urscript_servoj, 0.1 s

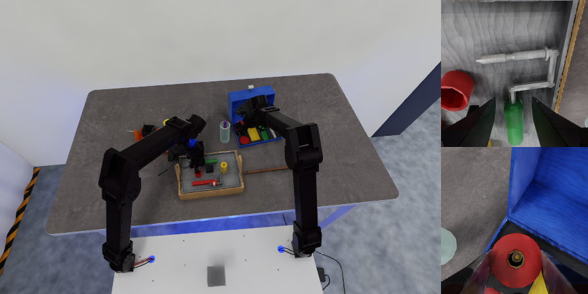R joints 10 128 96 -23 -16 -25, 538 -160 41, 47 37 -80, 64 -77 1, 46. L joints -34 119 96 -58 11 -128, 341 27 71, 1 -25 -97, 100 5 -1, 35. Camera -127 -16 881, 55 -4 -83, -8 -100 -1
servoj([0.1675, 2.2341, 1.6745, -0.4001, -0.2854, -0.4398]) # right
rq_move(122) # right
servoj([-0.5940, 2.0792, 1.6839, -1.0123, 0.1950, -2.2314]) # left
rq_move(153) # left

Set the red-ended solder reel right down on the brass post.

servoj([0.1669, 2.2445, 1.6648, -0.3754, -0.2860, -0.4368]) # right
rq_move(255) # right
servoj([-0.5961, 2.0802, 1.6833, -1.0042, 0.2024, -2.2375]) # left
rq_move(168) # left
